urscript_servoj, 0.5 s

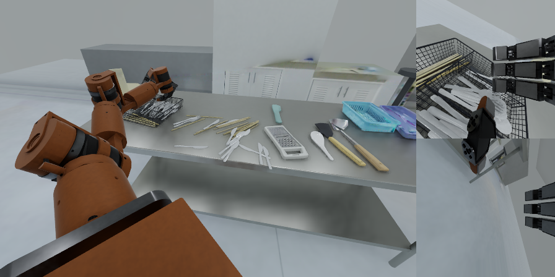R joints 109 -80 -140 -45 -98 94 148, 501 -438 -226, 58 12 -81, -15 99 5, 114, tips -129 -30 147, -227 -163 111, -204 -195 108, -176 -221 95. L joints -35 16 -148 53 -15 -52 139, 441 1097 74, -51 -1 -86, -45 85 26, 25, tips -133 66 123, -123 96 122, -98 120 121, -74 144 110. Torso joints 385. Base. Head 53 35. Camera 57 44 513, 50 65 -57, 80 -60 0
servoj([1.8991, -1.4048, -2.4497, -0.7921, -1.7174, 1.6493, 2.5760]) # right
rq_move(0) # right
set_thumb([-0.129, -0.030, 0.147]) # right
set_index([-0.227, -0.163, 0.111]) # right
set_middle([-0.204, -0.195, 0.108]) # right
set_ring([-0.176, -0.221, 0.095]) # right
servoj([-0.6110, 0.2710, -2.5863, 0.9213, -0.2631, -0.9014, 2.4280]) # left
rq_move(202) # left
set_thumb([-0.133, 0.066, 0.123]) # left
set_index([-0.123, 0.096, 0.122]) # left
set_middle([-0.098, 0.120, 0.121]) # left
set_ring([-0.074, 0.144, 0.110]) # left
set_torso([0.385])
set_base([0.000, 0.000, 0.0000])
set_head([0.9235, 0.6040])

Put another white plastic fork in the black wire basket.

set_index([-0.227, -0.162, 0.111]) # right
set_middle([-0.203, -0.194, 0.109]) # right
servoj([-0.7325, 0.2621, -2.5124, 0.9403, -0.2881, -0.9109, 2.4934]) # left
rq_move(203) # left
set_head([0.9217, 0.6055])
